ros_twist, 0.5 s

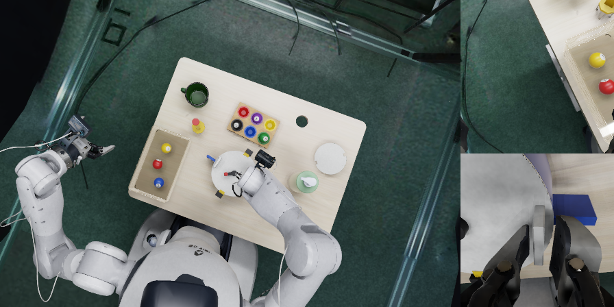R 362 -86 83, 0 1 -100, -24 -97 -1, 18. L 354 440 277, 75 -31 -59, -39 -92 -1, 126. Camera 334 -13 1535, 8 3 -100, 34 -94 0

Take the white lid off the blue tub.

right_twist: {linear: {x: 0.007, y: -0.002, z: 0.000}, angular: {x: 0.00, y: -0.01, z: 0.10}}
right_gripper: {position: 0.000}
left_twist: {linear: {x: 0.000, y: 0.000, z: 0.000}, angular: {x: 0.00, y: 0.00, z: 0.00}}
left_gripper: {position: 0.126}
